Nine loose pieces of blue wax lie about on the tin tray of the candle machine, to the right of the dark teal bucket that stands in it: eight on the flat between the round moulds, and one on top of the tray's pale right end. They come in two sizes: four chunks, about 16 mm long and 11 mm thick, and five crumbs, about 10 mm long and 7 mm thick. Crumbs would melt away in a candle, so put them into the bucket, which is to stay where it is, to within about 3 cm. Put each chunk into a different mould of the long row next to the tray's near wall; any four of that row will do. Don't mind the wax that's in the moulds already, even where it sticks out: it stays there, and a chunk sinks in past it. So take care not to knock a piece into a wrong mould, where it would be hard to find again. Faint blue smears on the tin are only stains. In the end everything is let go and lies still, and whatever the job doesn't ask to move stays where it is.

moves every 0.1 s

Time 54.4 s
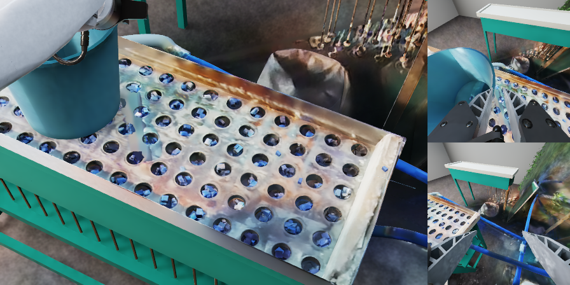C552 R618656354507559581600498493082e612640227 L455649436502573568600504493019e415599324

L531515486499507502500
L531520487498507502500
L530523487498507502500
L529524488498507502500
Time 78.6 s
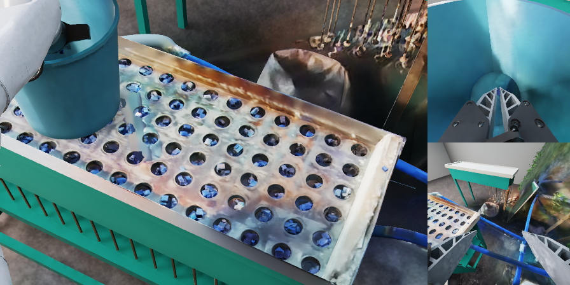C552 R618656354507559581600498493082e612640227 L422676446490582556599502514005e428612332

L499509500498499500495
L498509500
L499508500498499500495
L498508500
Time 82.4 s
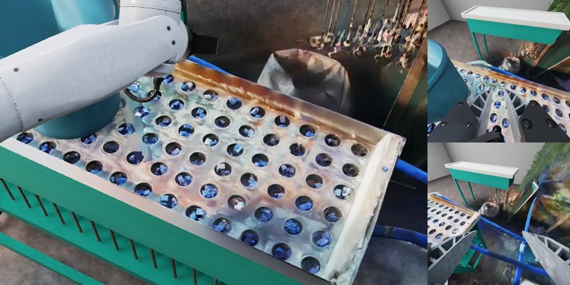C552 R618656354507559581600498493082e612640227 L484657426508571570599502486020e420604328

L533516486501506501500
L533517486500506501500
L533517486500507501500
L533516486500507501500e513511506
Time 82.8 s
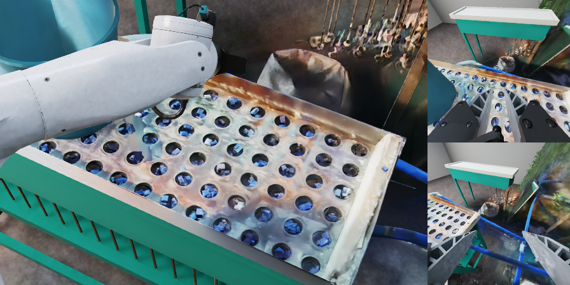C552 R618656354507559581600498493082e612640227 L496662422513570570597503478020e425605331

L533518485499507501500e513512506
L535518485499507500500
L533516486499507500500
L532516487499506501500
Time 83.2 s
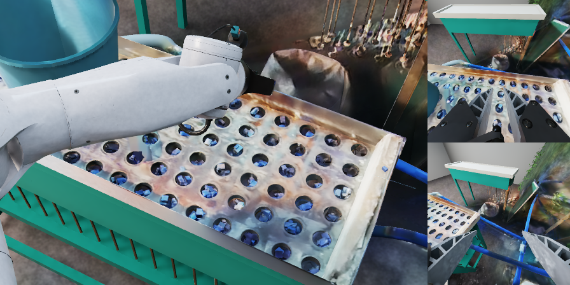C552 R618656354507559581600498493082e612640227 L510669417520570568595504468020e431609333

L533517487499506501500
L532517486499507501500
L531517487499507501500
L532517487498508501500
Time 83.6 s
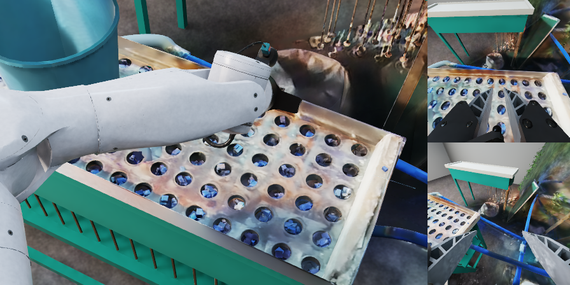C552 R618656354507559581600498493082e612640227 L523675412525572565591505459020e438611336

L532517486498508500500
L531517487498507500500e518513503
L532518486498507501500e520514503
L533516485497508500500
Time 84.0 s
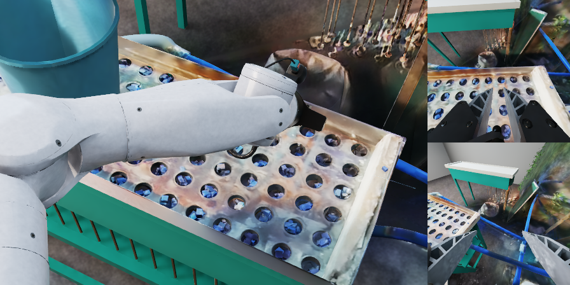C552 R618656354507559581600498493082e612640227 L533680409531573561587504451020e444615337

L533515485497508500500
L532515487498508500500
L532516486498508501500
L531517486498508501500
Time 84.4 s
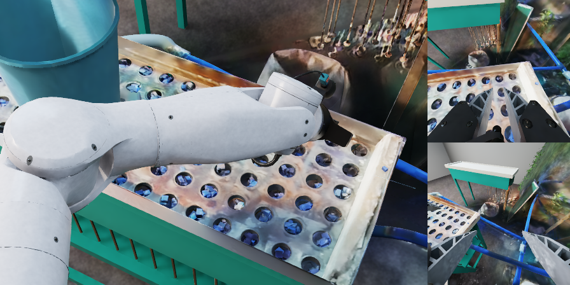C552 R618656354507559581600498493082e612640227 L546686404537575555581503441020e453617337

L533516485498509500500
L531516486497508500500
L531516486498508500500
L531515486499509500500
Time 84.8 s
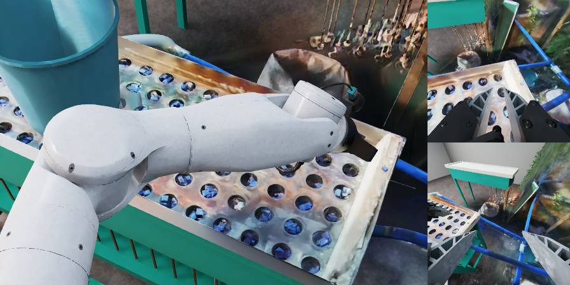C552 R618656354507559581600498493082e612640227 L560692399545576547572500431020e463620337

L529515486499508500500
L518510491499505500500e515510496
L515508492499504500500
L516507492499504500500
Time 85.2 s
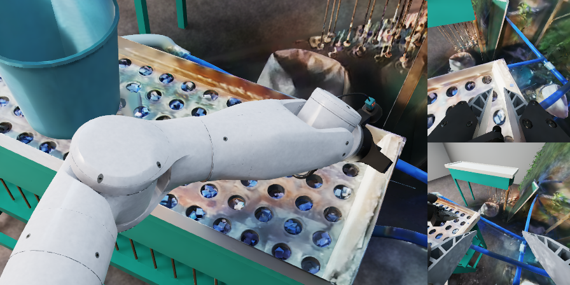C552 R618656354507559581600498493082e612640227 L567695396548576543567500426020e469623335

L517507491500505500500
L513506493500504500500
L510506495
L509505495500502500500
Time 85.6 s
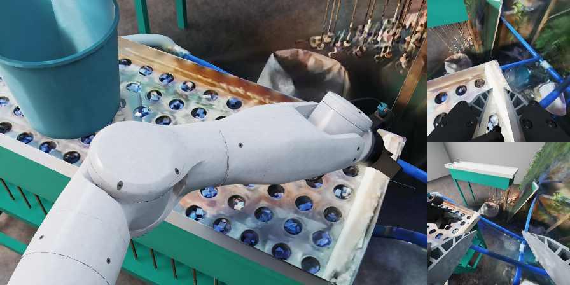C552 R618656354507559581600498493082e612640227 L572697394550576541563500423020e474624334

L508505494
L507504496500502500500
L508504495500503500500
L507504496
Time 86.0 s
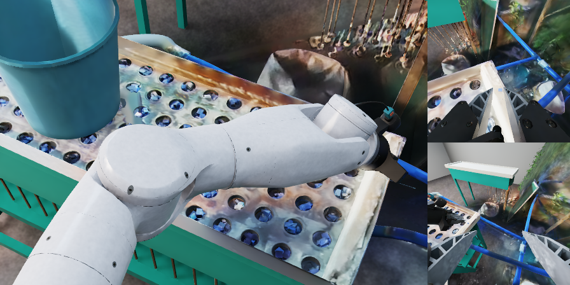C552 R618656354507559581600498493082e612640227 L575698393551576539561500421020e476624333

L505503497
L503502497
L501501498
L501501498
L501501498
L501501498
L501501498
L501501498
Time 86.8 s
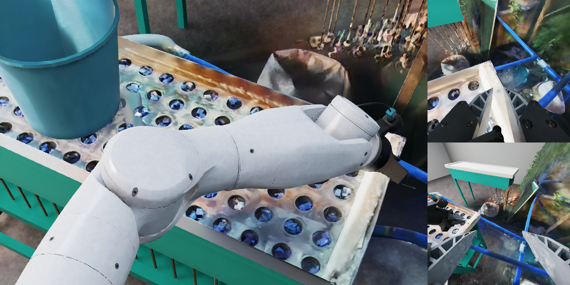C552 R618656354507559581600498493082e612640227 L576698393551576539561500421020e477625333

L501501498
hold
hold
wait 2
L502506501
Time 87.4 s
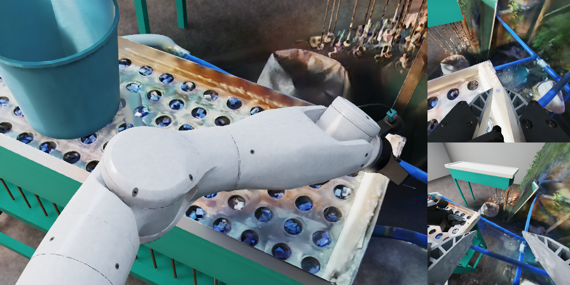C552 R618656354507559581600498493082e612640227 L576699392551576539561500421020e477625333

L503513503
L503516504
L503515504
L503510503
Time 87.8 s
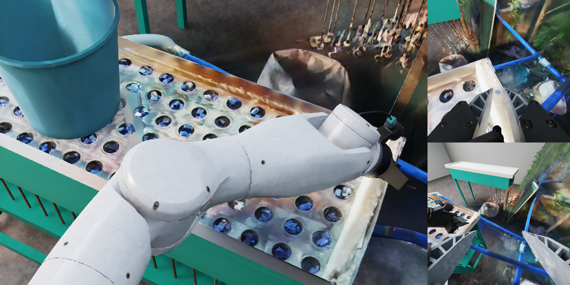C552 R618656354507559581600498493082e612640227 L577704393552576539561500420020e481628331

L502507502
L500503502500500499480
L499501501500500500480
L498501501500500500492
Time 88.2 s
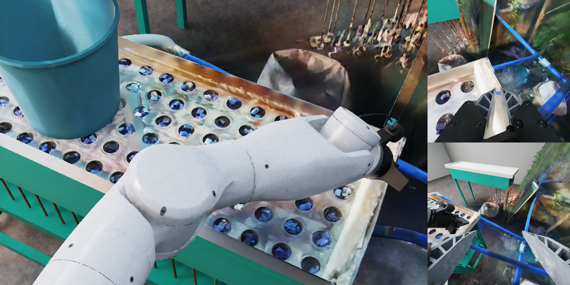C552 R618656354507559581600498493082e612640227 L578705394552576539561499420008e482628330

L498501501500500500492
L498501501500500500492
L493483498
L488465494
L493468498
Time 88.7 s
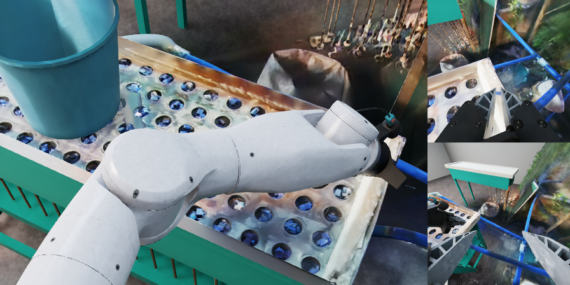C552 R618656354507559581600498493082e612640227 L576701392551577539561499421008e477625333

L499485501
L501498500
L501498501
L500498501
L500498501
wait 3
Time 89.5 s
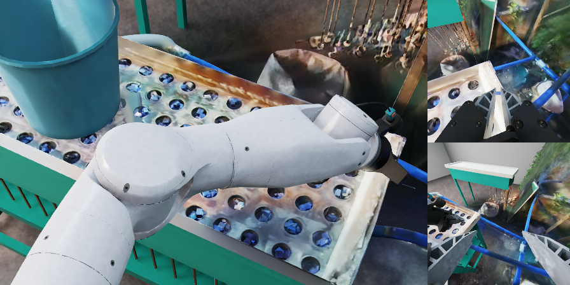C552 R618656354507559581600498493082e612640227 L575697392552576539560499420008e475624334

hold
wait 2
L490493505500497501492
L480485510500494501492
L468474517500492500492
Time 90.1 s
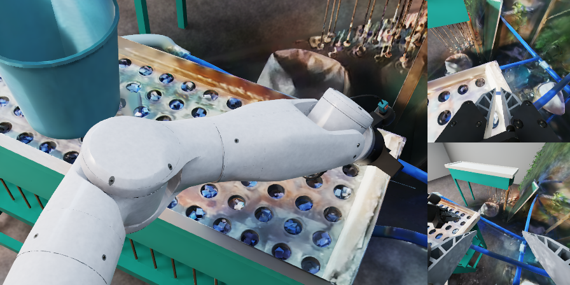C552 R618656354507559581600498493082e612640227 L570693394549577541565500424008e470621335

L461469520500491500492
L457465522502489500492
L458464521502489500492
L459464519502490500492
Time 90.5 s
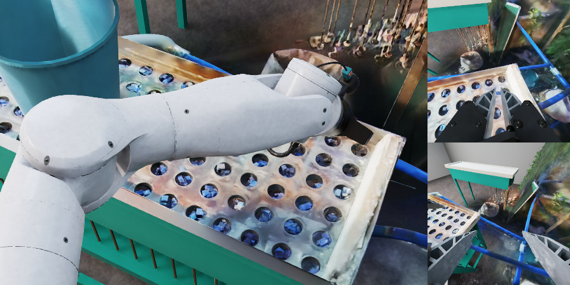C552 R618656354507559581600498493082e612640227 L553680402541576550576501435008e456616337

L458463520503490500492e466492501
L458463518503491500492e466494499
L458464517502491499492
L456465518503490499492
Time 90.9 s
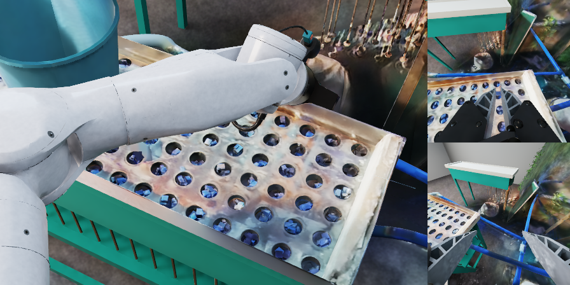C552 R618656354507559581600498493082e612640227 L535666409534575558584504446008e444612337

L456465518504490499492
L456468517503491499492
L456470516502491499492
L460475515502492499492
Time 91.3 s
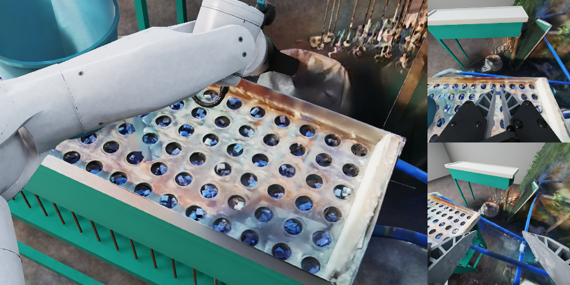C552 R618656354507559581600498493082e612640227 L517654415527572564590505458008e433608334

L466480512502494499492
L469485510501494500492
L468486511501494500492
L467487511501495499492
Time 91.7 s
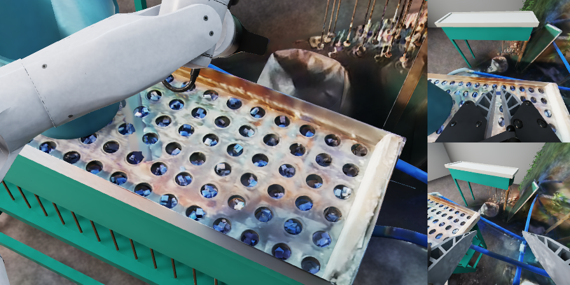C552 R618656354507559581600498493082e612640227 L504647419521571567594505465008e426606331

L467488511501495499492
L467490511501494499492
L466492511501494499492
L466494511500495500492
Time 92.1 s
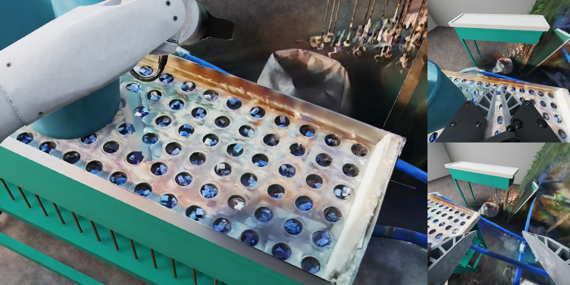C552 R618656354507559581600498493082e612640227 L491644423517570569596504472008e420606328

L466495512500495500492
L464496513500494499492
L464498512500494499492
L464499513499494499492
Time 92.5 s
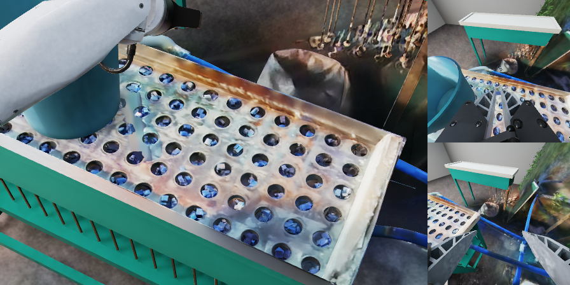C552 R618656354507559581600498493082e612640227 L477643427513570570598503479008e415606326

L464501513499495500492
L464501513500495500492
L465504512499494499492
L464507512498494500492
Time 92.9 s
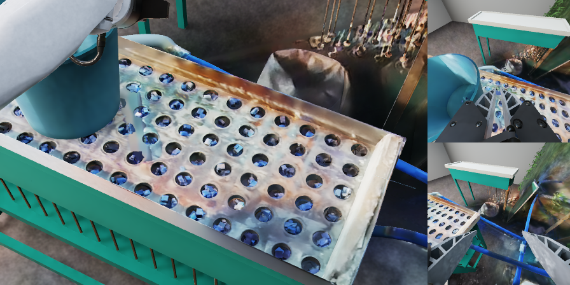C552 R618656354507559581600498493082e612640227 L466643431509571570599502485008e413606324

L464509512498495500492
L465512512498495500492
L464514512497494500492
L466515511497494500492
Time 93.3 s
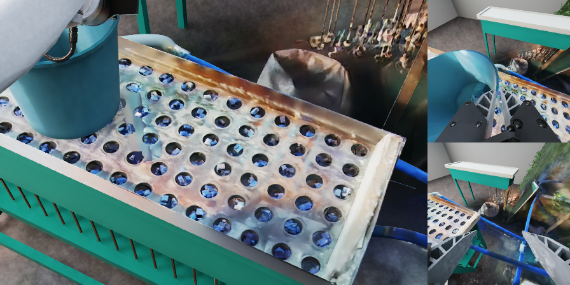C552 R618656354507559581600498493082e612640227 L452646435505572569600501492008e411607323

L466516512497495500492
L467519512496495501492
L468520511496495501492
L473523510496496500492
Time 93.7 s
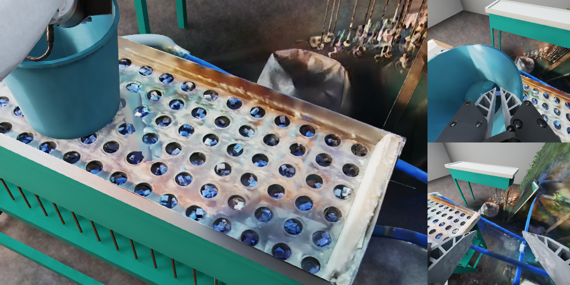C552 R618656354507559581600498493082e612640227 L438652440500575566600500499008e413608324

L472526511496495500492
L473526510496495501492
L478529509496495501492
L481533508495495501492e519503511
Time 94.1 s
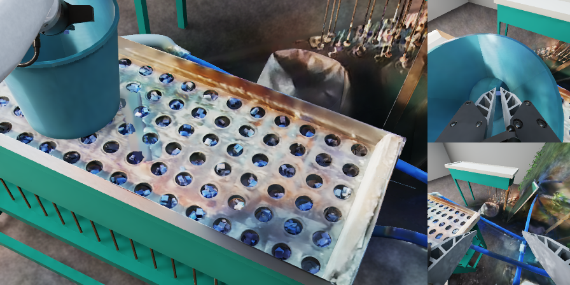C552 R618656354507559581600498493082e612640227 L428662444496579562600500506008e417610327

L484532507495496501492e522503512
L488519505497498502492
L494516503498498502492
L497519501498498501492
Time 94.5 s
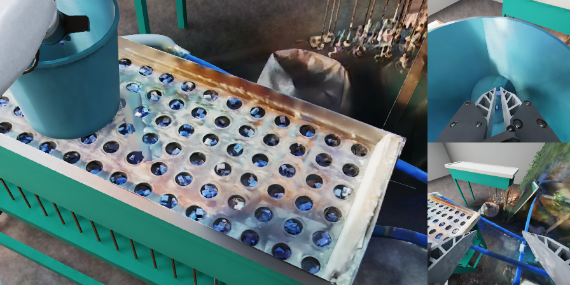C552 R618656354507559581600498493082e612640227 L424670446493581558600501510008e423611331

L499520501498498500492
L498517501498498501492
L499514501
L500511501498500500492
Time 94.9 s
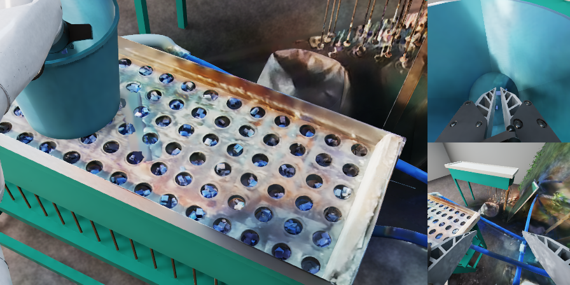C552 R618656354507559581600498493082e612640227 L424675446492582557599502512008e427614332

L499510501
L499510501499499501492
L499511500498499501492
L499509500
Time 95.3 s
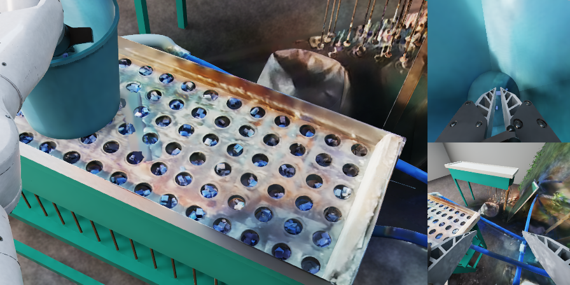C552 R618656354507559581600498493082e612640227 L423678446492583555599501513008e432615334

L499506500499499501514
L499504499500499501510
L500503499500500501507
L501502499
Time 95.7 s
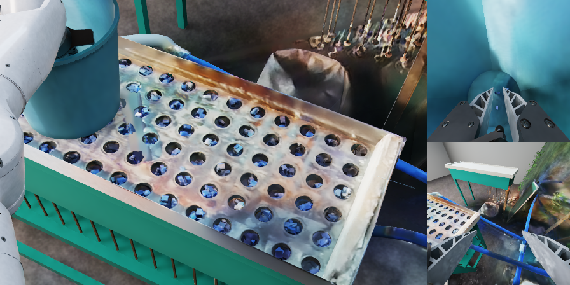C552 R618656354507559581600498493082e612640227 L423679446491583554599502513017e432616334

hold
hold
hold
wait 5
L500491498
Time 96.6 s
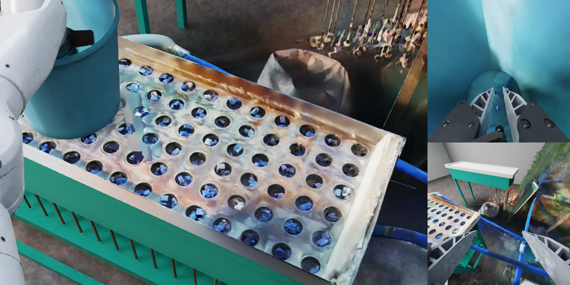C552 R618656354507559581600498493082e612640227 L423680446490583554599503513017e431615334

L501482495
L503463492500500499540
L504452489500501499540
L505445488501501499540
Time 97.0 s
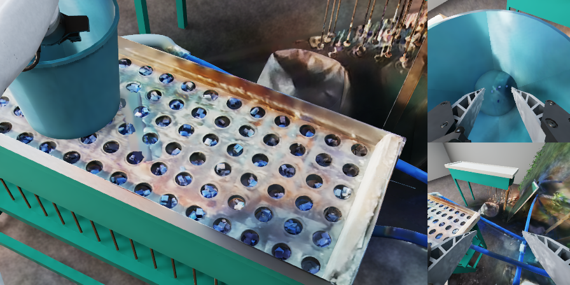C552 R618656354507559581600498493082e612640227 L423666442490584553599504514056e423609330

L505445487501500499533
L505445488502501499521
L505445488502501499508
L503466493
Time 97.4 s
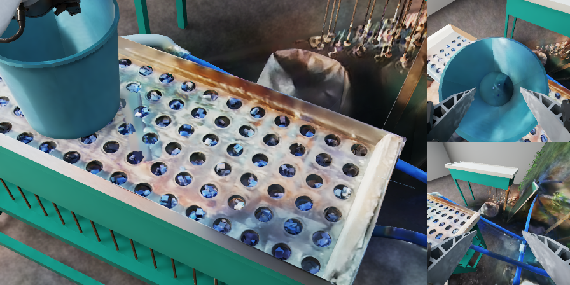C552 R618656354507559581600498493082e612640227 L425647437490584554599503514081e417603326

L503485499
hold
hold
hold
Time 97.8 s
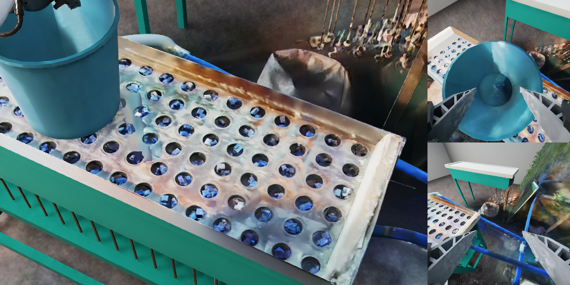C552 R618656354507559581600498493082e612640227 L425645437491583555599502513081e417602326

hold
hold
hold
hold
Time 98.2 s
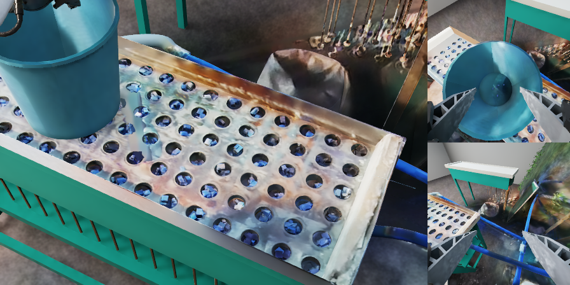C552 R618656354507559581600498493082e612640227 L425645437491583555599502513081e417602326

hold
hold
hold
hold
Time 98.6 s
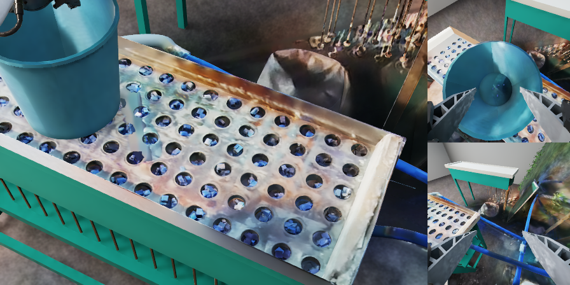C552 R618656354507559581600498493082e612640227 L425645436491583554599502513081e417602326

done
